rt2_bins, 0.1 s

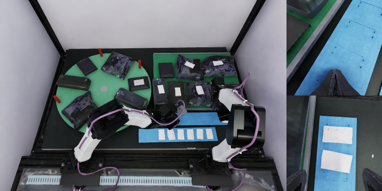R 259 -415 65, 2 -52 -86, -100 -9 3, 67. L 251 -168 16, 35 -64 -69, -88 -47 0, 0. Camera -166 -7 965, 51 2 -86, 2 -100 -2

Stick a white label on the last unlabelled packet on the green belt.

0 128 128 123 128 127 128 63 128 128 128 128 128 128 255
